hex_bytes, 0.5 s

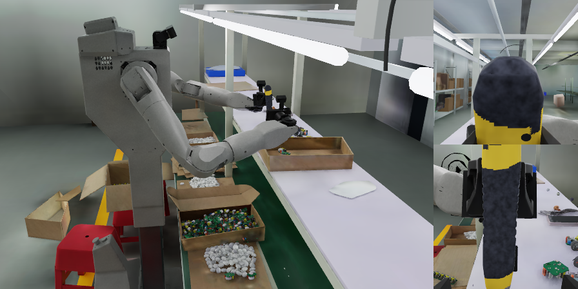R 278 483 1791, -17 -7 98, 99 0 17, 66. L 257 427 1889, 18 -46 -87, -98 -2 -19, 34. Camera 1115, 0 34 94, 100 0 0

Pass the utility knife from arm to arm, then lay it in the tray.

7E07C29F381B7EA81A56E7EF8037FE8027FC7F7FFF
